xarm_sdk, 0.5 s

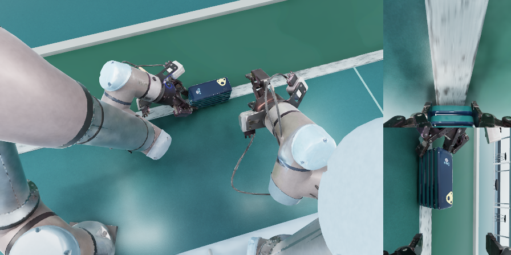R 467 -118 135, 77 28 -57, 54 20 82, 87. L 480 59 14, 22 -60 -77, 94 35 0, 58. Camera 77 -2 765, 38 6 -92, 9 -100 -3
right.set_servo_cartesian([467.2, -117.6, 135.1, 125.1, 0.3, 110.3])
right.set_gripper_position(842)
left.set_servo_cartesian([479.7, 59.5, 14.5, 180.0, 39.8, 110.3])
left.set_gripper_position(562)

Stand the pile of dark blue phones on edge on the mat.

right.set_servo_cartesian([467.2, -117.5, 135.1, 125.1, 0.2, 110.2])
right.set_gripper_position(847)
left.set_servo_cartesian([480.0, 58.1, 31.6, 180.0, 39.7, 110.3])
left.set_gripper_position(389)
